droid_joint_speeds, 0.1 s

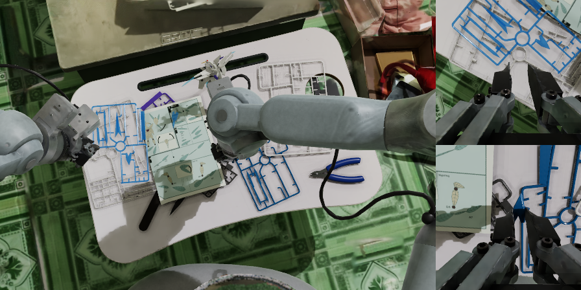R joints 37 76 -91 96 162 -30 55, 394 10 46, 0 -1 -100, 42 -91 1, 11. L joints -84 -36 151 -118 -97 21 3, 387 296 100, 23 -20 -95, -65 -76 0, 17. Camera 124 25 1207, 25 2 -97, 7 -100 0

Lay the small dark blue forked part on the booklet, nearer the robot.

[-0.06, 0.29, 0.09, -0.06, 0.15, 0.18, 0.11, 0.94, 0.00, 0.00, 0.00, 0.00, 0.00, 0.00, 0.00, 0.82]
